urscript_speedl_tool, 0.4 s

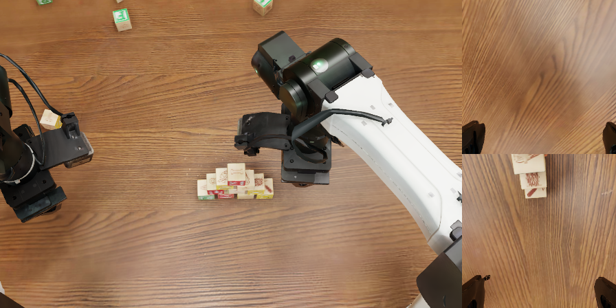R 107 721 248, 2 100 -3, 5 3 100, 78. L -291 730 207, 0 100 -1, 53 -1 -85, 78. Camera 890, 0 94 33, 100 0 0

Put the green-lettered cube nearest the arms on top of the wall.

speedl(in_tool([-0.142, 0.008, -0.003, 0.01, 0.00, 0.11]), a=5) # right
rq_move(51) # right
speedl(in_tool([0.000, 0.000, 0.000, 0.00, 0.00, 0.00]), a=5) # left
rq_move(51) # left
